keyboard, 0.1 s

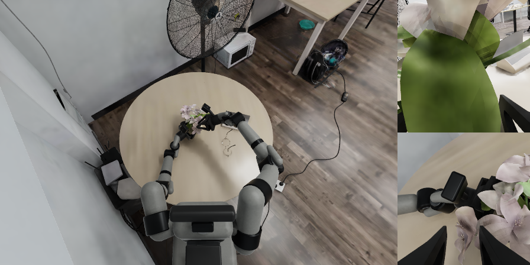R -23 1017 616, -87 49 0, 21 37 91, 33. L -54 1128 688, 74 -5 67, 66 22 -72, 69. Camera 1201, -2 87 49, 100 2 0

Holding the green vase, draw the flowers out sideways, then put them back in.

R> d1 r1 w2 z2 L> d1 f1 s1 z21
